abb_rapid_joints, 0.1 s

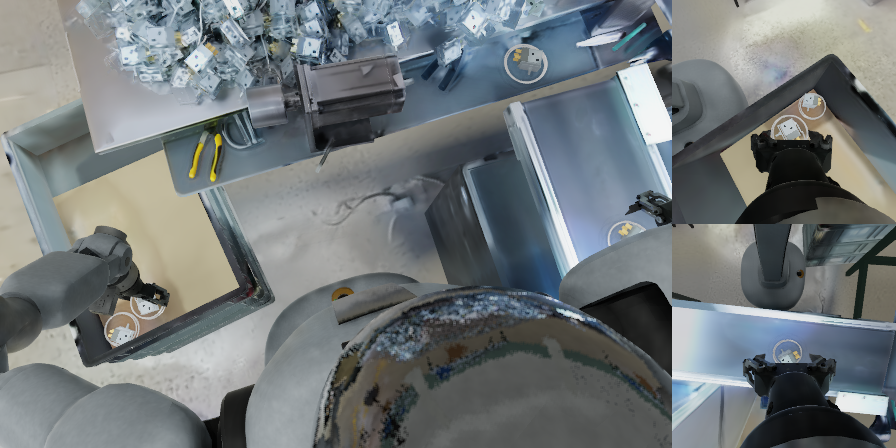R joints -81 -45 -40 127 8 7 -2, 46 -502 21, -4 2 -100, 100 6 -4, 101. L joints 23 -40 84 -62 98 -40 -2, 251 449 -338, -24 11 -97, 45 89 -1, 86. Camera 85 35 910, 17 -5 -98, -30 -95 0
T_ROB_R: MoveAbsJ [-81.3,-44.7,-40.3,126.6,8.3,6.8,-2.4], vmax, fine, tool0;
T_ROB_R: g_MoveTo 101.3;
T_ROB_L: MoveAbsJ [22.9,-39.7,84.1,-61.6,97.8,-40.1,-1.7], vmax, fine, tool0;
T_ROB_L: g_MoveTo 86.4;

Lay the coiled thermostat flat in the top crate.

T_ROB_R: MoveAbsJ [-82.3,-39.9,-41.0,124.3,4.6,3.1,0.3], vmax, fine, tool0;
T_ROB_R: g_MoveTo 101.8;
T_ROB_L: MoveAbsJ [26.4,-44.2,84.5,-53.8,97.9,-37.6,-4.0], vmax, fine, tool0;
T_ROB_L: g_MoveTo 67.3;
